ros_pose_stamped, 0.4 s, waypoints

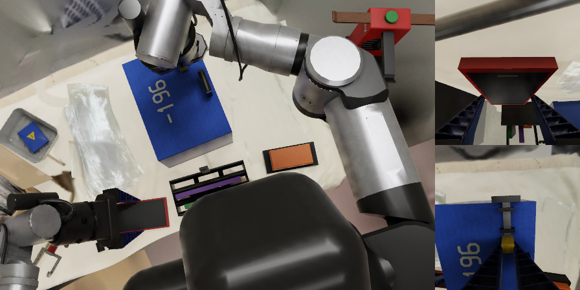R 468 -18 174, 18 -3 -98, 7 -100 4, 18. L 194 193 -6, -9 -59 -80, 99 -16 0, 74. Camera 125 9 1110, 16 -5 -99, -30 -95 0
right_pose: {position: {x: 0.4680, y: -0.0181, z: 0.1739}, orientation: {x: 0.995, y: 0.036, z: 0.089, w: 0.018}}
right_gripper: {position: 0.0181}
left_pose: {position: {x: 0.1940, y: 0.1931, z: -0.0064}, orientation: {x: 0.723, y: 0.615, z: -0.238, w: 0.204}}
left_gripper: {position: 0.0738}

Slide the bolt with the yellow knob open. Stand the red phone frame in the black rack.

right_pose: {position: {x: 0.4580, y: -0.0192, z: 0.1730}, orientation: {x: 0.995, y: 0.037, z: 0.087, w: 0.019}}
right_gripper: {position: 0.0122}
left_pose: {position: {x: 0.1941, y: 0.1931, z: -0.0064}, orientation: {x: 0.723, y: 0.615, z: -0.238, w: 0.204}}
left_gripper: {position: 0.0328}
